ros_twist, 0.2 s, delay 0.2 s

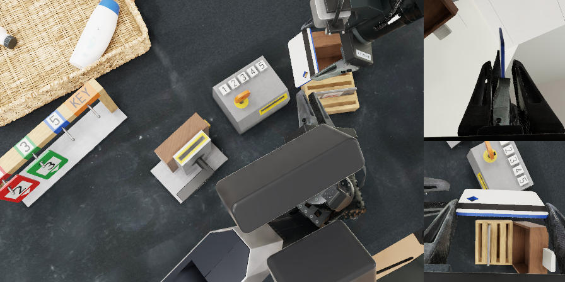R 358 -202 213, 21 59 -78, 92 -39 -5, 86. L 298 -159 187, 92 -31 -22, 38 78 50, 23. Camera 199 76 817, 18 -10 -98, -49 -87 0

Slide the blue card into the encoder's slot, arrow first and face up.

right_twist: {linear: {x: 0.000, y: 0.000, z: 0.000}, angular: {x: 0.00, y: 0.00, z: 0.00}}
right_gripper: {position: 0.045}
left_twist: {linear: {x: 0.000, y: 0.000, z: 0.000}, angular: {x: 0.00, y: 0.00, z: 0.00}}
left_gripper: {position: 0.024}
